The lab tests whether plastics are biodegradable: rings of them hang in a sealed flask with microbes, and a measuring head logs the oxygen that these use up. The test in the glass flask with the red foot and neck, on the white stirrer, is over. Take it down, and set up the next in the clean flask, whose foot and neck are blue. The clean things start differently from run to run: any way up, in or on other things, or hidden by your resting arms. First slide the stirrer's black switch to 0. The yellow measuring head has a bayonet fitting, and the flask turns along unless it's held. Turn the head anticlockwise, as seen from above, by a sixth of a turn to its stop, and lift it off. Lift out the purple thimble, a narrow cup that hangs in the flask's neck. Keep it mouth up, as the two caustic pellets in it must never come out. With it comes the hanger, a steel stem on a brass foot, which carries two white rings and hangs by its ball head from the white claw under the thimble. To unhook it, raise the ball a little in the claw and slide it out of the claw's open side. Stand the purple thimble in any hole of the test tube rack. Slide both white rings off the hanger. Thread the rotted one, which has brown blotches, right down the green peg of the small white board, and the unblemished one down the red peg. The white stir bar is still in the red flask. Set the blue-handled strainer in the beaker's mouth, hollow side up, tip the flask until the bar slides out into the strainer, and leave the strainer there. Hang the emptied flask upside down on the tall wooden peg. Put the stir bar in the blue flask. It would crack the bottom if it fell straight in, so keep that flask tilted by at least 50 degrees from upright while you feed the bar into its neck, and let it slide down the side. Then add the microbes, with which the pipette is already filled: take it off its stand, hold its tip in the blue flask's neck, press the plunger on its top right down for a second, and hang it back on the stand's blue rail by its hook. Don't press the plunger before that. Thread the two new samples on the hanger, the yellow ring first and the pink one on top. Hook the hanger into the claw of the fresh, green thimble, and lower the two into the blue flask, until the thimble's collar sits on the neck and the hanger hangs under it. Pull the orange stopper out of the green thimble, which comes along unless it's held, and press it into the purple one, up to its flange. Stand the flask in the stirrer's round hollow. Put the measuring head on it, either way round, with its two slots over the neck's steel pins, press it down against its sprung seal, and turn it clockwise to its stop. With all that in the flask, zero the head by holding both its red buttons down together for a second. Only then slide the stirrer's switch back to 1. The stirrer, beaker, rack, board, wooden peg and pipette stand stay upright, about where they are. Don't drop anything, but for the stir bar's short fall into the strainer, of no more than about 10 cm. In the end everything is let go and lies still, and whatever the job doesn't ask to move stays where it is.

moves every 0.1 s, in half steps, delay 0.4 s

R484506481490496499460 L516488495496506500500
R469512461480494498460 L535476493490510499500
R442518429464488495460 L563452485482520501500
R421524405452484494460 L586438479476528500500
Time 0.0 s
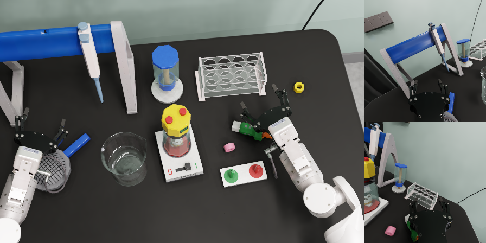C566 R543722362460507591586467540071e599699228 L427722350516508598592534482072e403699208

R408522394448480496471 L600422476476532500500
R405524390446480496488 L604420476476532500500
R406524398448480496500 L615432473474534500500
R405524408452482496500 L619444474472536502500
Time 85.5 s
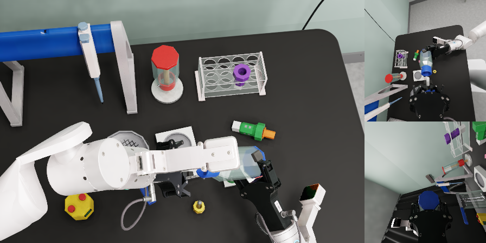C566 R530700318454466582445584503058e602698199 L504683308547584525514521403011e400630258

L502494502
L502496502
hold
hold
L508500505
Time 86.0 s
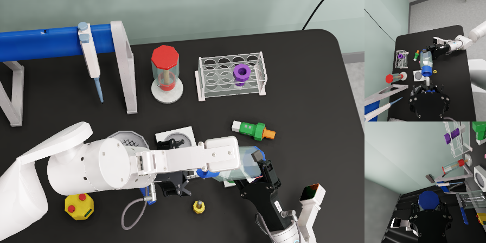C566 R530700318454466582445584503058e602698199 L504682308547584526513522403011e400630258

L515500507500500502490
L520506506
L520510506e519484510
L518514503e517482507
L513514507
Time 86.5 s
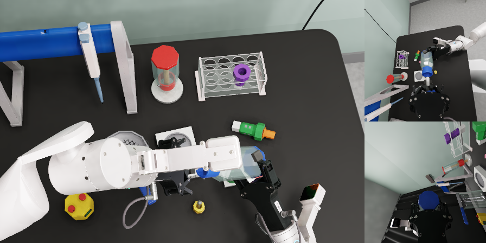C566 R530700318454466582445584503058e602698199 L505682309547584526513523403011e402629259

L508510503
L502506500
L500506498
L500506498
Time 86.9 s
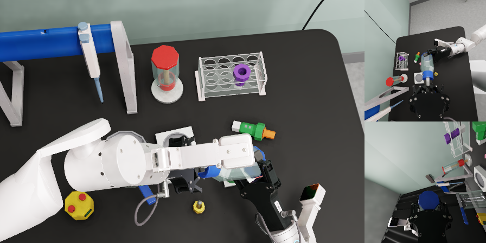C566 R530700318454466582445584503058e602698199 L509684310547584526513523404011e405628260

L500506498
L500504498
hold
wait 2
L500502500500500500540
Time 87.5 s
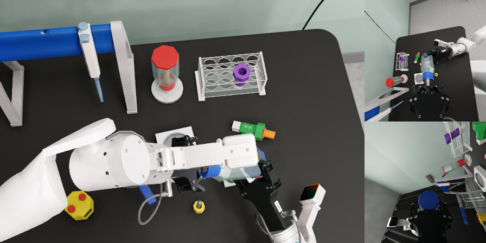C566 R530700318454466582445584503058e602698199 L510684310547584526513523404011e405628261

L500502500500500500540
L500500500500500500538
L500500500500500500519
L500500500500500500506
hold
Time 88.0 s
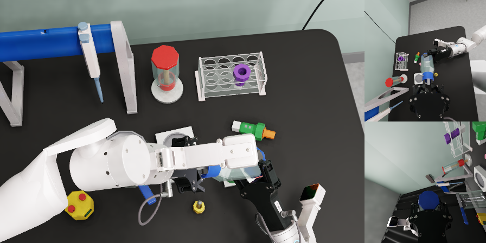C566 R530700318454466582445584503058e602698199 L510684310547584526513522403037e405628261

hold
hold
hold
hold
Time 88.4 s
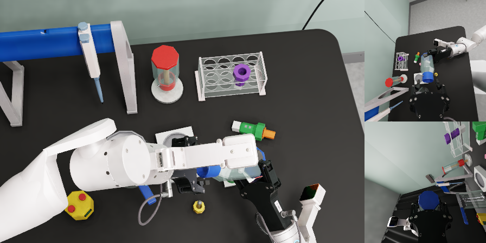C566 R530700318454466582445584503058e601698199 L510684310547584526513522403055e405627260

hold
L482484495
Re476512480 L467470489e474464474
Re470516477 L451446488499496490500e449468456
R504500502 L443432487499490482500
R489492509490498497490 L452458500495478463500
R477486516480496496490 L467488509492472445500
R454464528468490493490e469518491 L467514509489468441500
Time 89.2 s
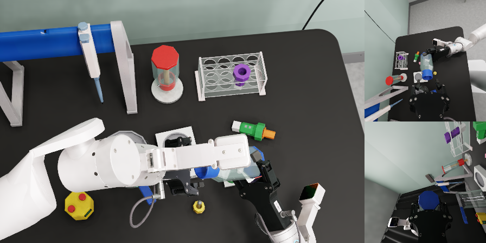C566 R530700318454466582445583503058e600699197 L505679308549584525514521403055e399627256

R441454539459488489490e451532508 L467516509487468441500
R442434545459492491490 L467514507487468441500
R442434545457490490490 L465518509487468441500
R451444534468490493490e437538577 L467518507489470441500
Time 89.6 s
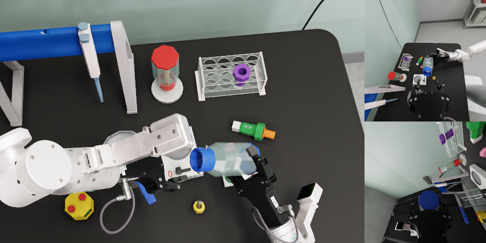C566 R524700321449483584449585487058e598700199 L497674309569564533536508407055e386635243

R464450527482494497490e427534558 L467520509487468443500
R486472519492500501490 L467522507485468443500
R499480508 L469522506487470443500
R504494502e453516484 L469524506487470443500
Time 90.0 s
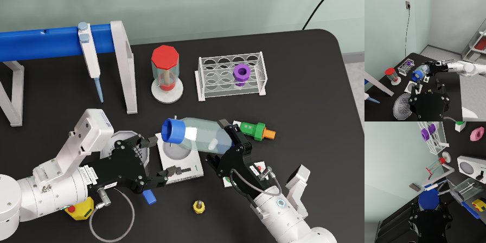C566 R512692329443514581458580457058e591705208 L492674312583532546553481418055e377647229

R506496502e442520479 L471524508487470441500
R508498503 L477522510487472443500e518566497
R508502503 L485520513486474445500e528574504
R504500500e445514483 L508506527493484467500
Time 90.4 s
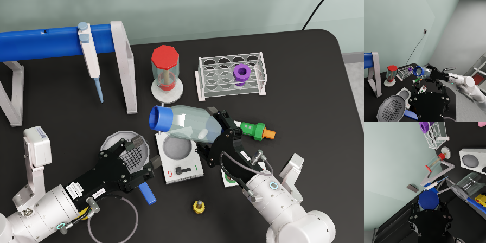C566 R510688331442517580459579453058e584709213 L485676314577501564556451433055e376656222

Re433516480 L531498537497494490500
L520488528
L507490511
L500496504
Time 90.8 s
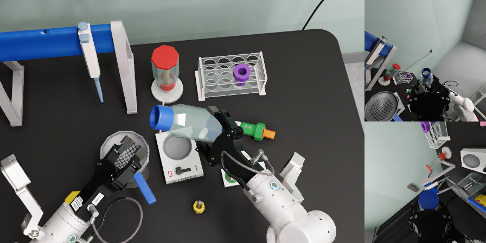C566 R510688331443517580459579454058e578711211 L483679318562482577545428447055e380666223

L500496502
L498496502
L498496502
L500496502
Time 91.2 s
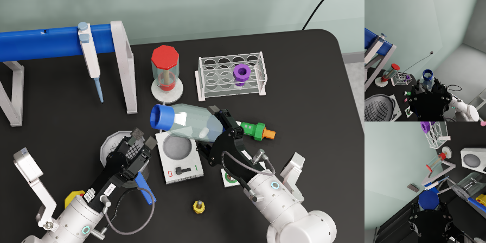C566 R511688331443517580458578454058e573712210 L485678321561481577545427448055e383669226

hold
hold
hold
hold
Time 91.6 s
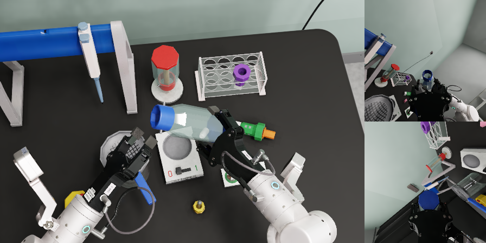C566 R511688331443517580458578454058e572712209 L485678322561481577545428447055e383669226

L509496513
L518494526
L527490532
L531490537
L526490530
L518492522
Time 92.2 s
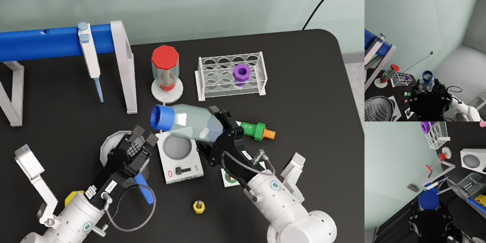C566 R511688331443517580458578454058e571712209 L487677324561481577545428447055e384670228

L509496511
L504498504
hold
hold
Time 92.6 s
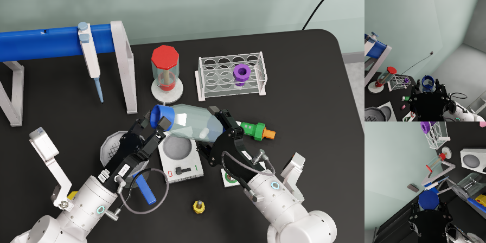C566 R511688331443517580458578454058e571712209 L492676330561481577545428447055e388672233

L502500500500500500473
L500500500500500500473
L500500500500500500481
L500500500500500500486
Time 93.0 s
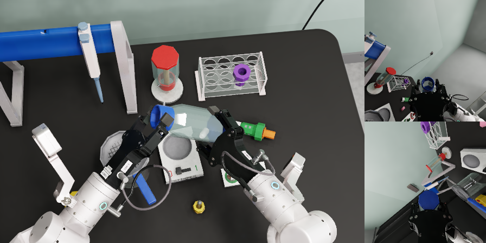C566 R511688331443517580458578454058e571712209 L492675330561481577545428447055e388672234

L500500500500500500486
L500500500500500500486
hold
hold
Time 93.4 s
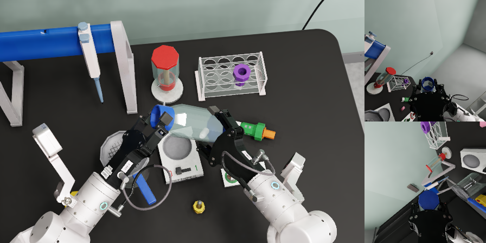C566 R511688331443517580458578454058e571712209 L492675331561481577545428447043e388672234

hold
hold
R500500500500500500514
R500500500500500500514
R500500500500500500512
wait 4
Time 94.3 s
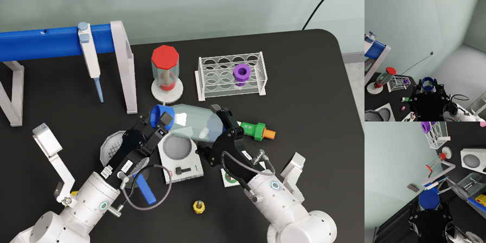C566 R511688331443517580458578454070e571712209 L492676331561481577545428447043e388672234

R513498483
R525494466
R543498445501496490500e507494442
R552502434503490482500e510488433
R543524463509482467500
R527548494510474453500
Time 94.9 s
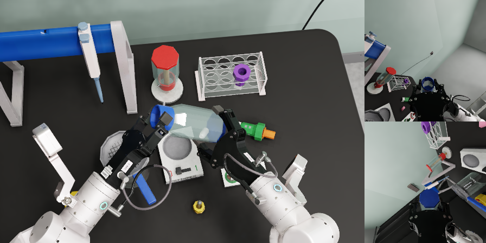C566 R513687328443516580458578454071e573711206 L492676331561481577545428447043e388672234

R519556512512470447500e554490549 L504510502501502510490
R519552516515470445500e544490554 L505520506502504520490
R519550518513472445500 L507536517503506538490
R515552515513470445500 L508548525502508552490
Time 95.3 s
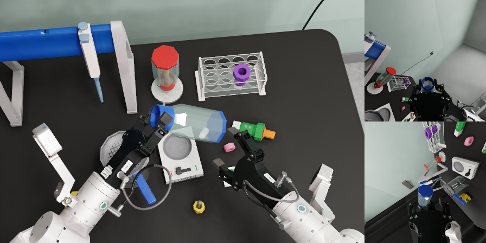C566 R520692320437526573483587454071e579709202 L492676331561481577545428447043e388671235

R513552513515468445500 L508552529503508558490
R515554511513468445500 L510552531505508561490
R515554511513468445500e535472557 L514552529503510560490
R513552513513468445500e529472557 L516550527503510560490
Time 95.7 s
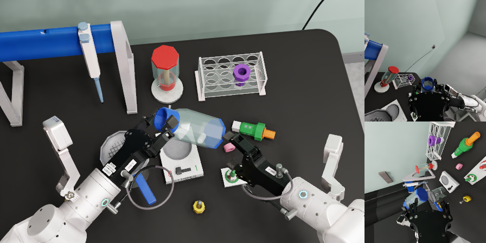C566 R523702323436545562528589465071e590706212 L495683332568497574558441444043e388668238

R513552513512468447500 L514548529505510561490e528478544
R513552513513468445500 L516550529505510561490e536480547
R513552513513468445500 L510556525503506542490
R511550513512468447500 L509562517502506528490
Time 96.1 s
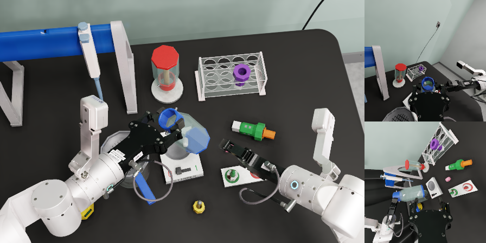C566 R526714325444563553567573484071e598700223 L497695338567526569574472439043e391661245

R513552513512468447500 L501564508501502516490
R513552511512468447500e512468547 L502552502
R509556513512470451500e512466545 L498530500
R513562515512470451500 L498516500
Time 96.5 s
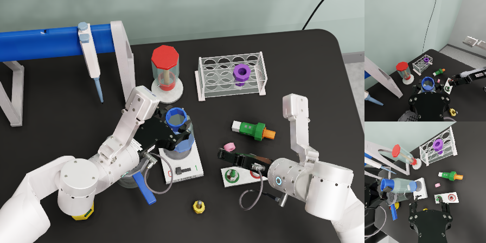C566 R529724327461578549591541508071e601695233 L499707342559546566575498434043e396658252

R503560512504482472500
R493554513501494492500
R495532510e503488514
R498512500e507486513
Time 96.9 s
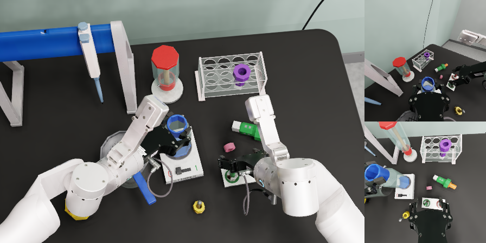C566 R533736331480584551595504531071e602691241 L499714342558547566575500434043e398660253

hold
hold
hold
hold
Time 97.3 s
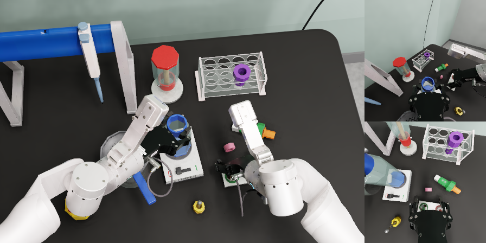C566 R532742332482584550594501533071e601690244 L500714342558547566575501434043e399660253

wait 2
R500500500500500500460 L500502500
R500500500500500500460 L498506500500500498490
R500500500500500500460 L498510500
R500500500500500500460e507486511 L498516500
R500500500500500500472e509482513 L498518500
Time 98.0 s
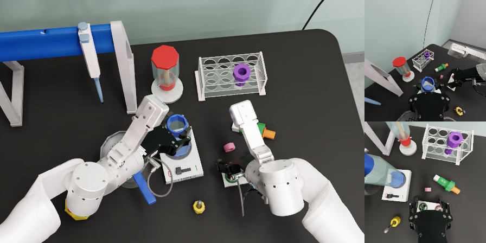C566 R532742332482584550594500533060e602689245 L500714342558547566575501434043e399660253

R504500502500500498488 L500518496
L500512498
L500510498
R497518512 L498508496
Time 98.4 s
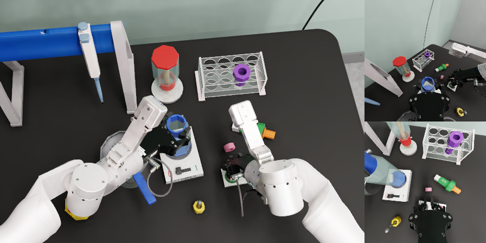C566 R532742332482584550594500533000e602688245 L499716343559546567575500434043e399661253

R494536522 L498508496
R490536525 L498510496
R488524527 L498504498
R490506525e490490523
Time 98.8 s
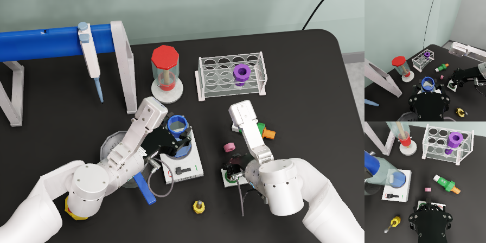C566 R532743333482584551594500533000e602688246 L500716343559546567575500434043e399662253

R492496519e496486522
R495490516
R495490516
R491494517
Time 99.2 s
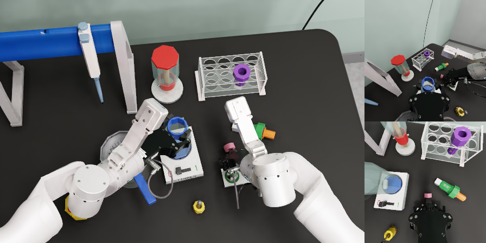C566 R530749338482585550594500533000e599688249 L500717342559546566575500434043e399662253

R490496521
R498482504
R505466484
R510458473
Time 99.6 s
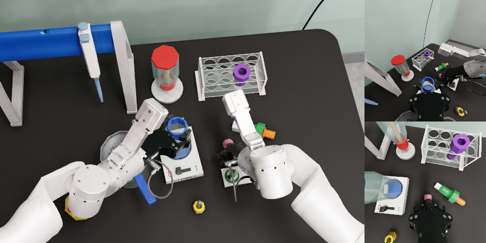C566 R529747342482584550594500533000e598687252 L500717342559546566575500434043e399662253

R513460467e537476489
R508476479e526478496
R506490495
hold
